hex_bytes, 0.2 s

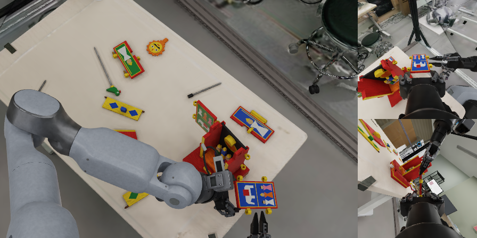R 223 1236 275, 9 1 100, 50 -86 -4, 26. L 160 1194 323, 54 83 14, 10 10 -99, 77. Camera 1335, 0 91 42, 100 0 0

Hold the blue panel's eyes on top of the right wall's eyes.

7F9801896800800800B727F97FC801800800800530
